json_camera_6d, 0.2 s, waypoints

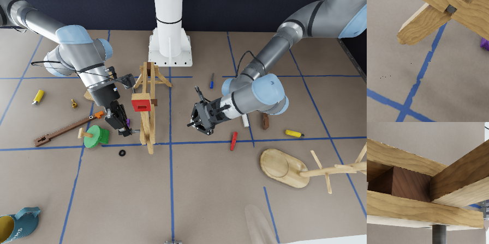R -199 33 534, 31 86 40, 14 37 -92, 19. L 29 10 608, -62 31 72, -37 -92 8, 0. Camera 703, 5 -41 -91
{"right": {"position": [-0.199, 0.033, 0.534], "rotation": [0.940, -0.342, 0.008, 0.142, 0.370, -0.918], "gripper": 0.019}, "left": {"position": [0.029, 0.010, 0.608], "rotation": [-0.685, 0.221, -0.694, -0.375, -0.924, 0.076], "gripper": 0.000}}

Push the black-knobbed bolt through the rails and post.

{"right": {"position": [-0.199, 0.031, 0.536], "rotation": [0.939, -0.345, 0.011, 0.149, 0.379, -0.913], "gripper": 0.000}, "left": {"position": [0.028, 0.011, 0.608], "rotation": [-0.683, 0.223, -0.695, -0.377, -0.923, 0.073], "gripper": 0.000}}
